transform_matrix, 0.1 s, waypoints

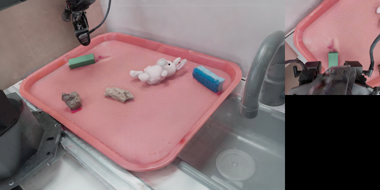R 262 132 84, 3 0 -100, -56 -83 -1, 45. Camera -14 -363 310, 50 61 -62, 67 -72 -16
matrix: 0.827 -0.562 0.026 0.262 -0.562 -0.827 -0.002 0.132 0.023 -0.013 -1.000 0.084; gripper: 0.045

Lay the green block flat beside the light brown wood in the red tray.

matrix: 0.831 -0.557 0.004 0.258 -0.556 -0.831 -0.007 0.135 0.007 0.003 -1.000 0.071
